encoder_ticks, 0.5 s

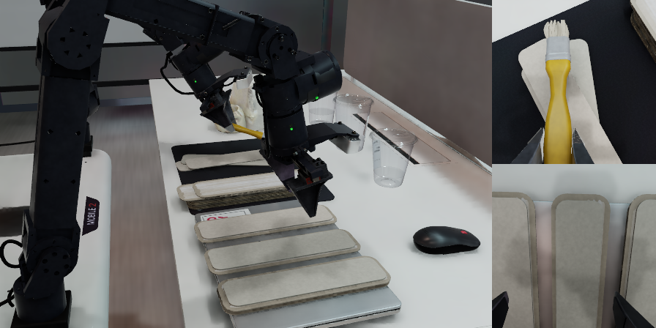R joints 14 100 82 -56 3 9, 375 -215 106, 23 1 -97, 8 -100 0, 81. L joints -20 83 50 -22 -2 5, 343 187 86, 52 -16 -84, -37 -93 -5, 22. Camera 143 -899 475, 19 90 -40, 98 -21 0
2202,3190,2983,1412,2082,2151,81,1822,2987,2612,1800,2020,2100,22

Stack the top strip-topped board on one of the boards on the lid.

2202,3190,2983,1412,2082,2151,80,1930,2878,2310,2174,1999,2043,0
